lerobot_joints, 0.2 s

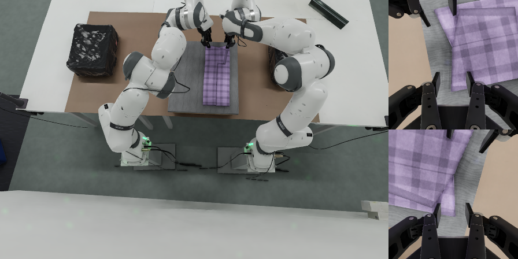R joints 0 21 23 -99 -4 121 -77, 602 -153 114, -2 9 -100, 98 22 0, 44. L joints 113 -41 -135 -78 -51 109 91, 599 -43 117, -7 -34 -94, -98 18 1, 45. Camera -221 8 1101, 25 1 -97, 5 -100 0
{"right_j1.pos": -0.3, "right_j2.pos": 21.1, "right_j3.pos": 22.9, "right_j4.pos": -99.5, "right_j5.pos": -4.4, "right_j6.pos": 120.5, "right_j7.pos": -77.2, "right_grip.pos": 50, "left_j1.pos": 112.9, "left_j2.pos": -41.1, "left_j3.pos": -135.1, "left_j4.pos": -78.3, "left_j5.pos": -50.6, "left_j6.pos": 109.4, "left_j7.pos": 91.0, "left_grip.pos": 52}

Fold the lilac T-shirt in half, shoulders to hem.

{"right_j1.pos": -0.1, "right_j2.pos": 21.0, "right_j3.pos": 22.7, "right_j4.pos": -99.9, "right_j5.pos": -4.5, "right_j6.pos": 121.4, "right_j7.pos": -77.1, "right_grip.pos": 3, "left_j1.pos": 112.8, "left_j2.pos": -41.5, "left_j3.pos": -135.0, "left_j4.pos": -78.1, "left_j5.pos": -50.2, "left_j6.pos": 109.7, "left_j7.pos": 90.8, "left_grip.pos": 5}
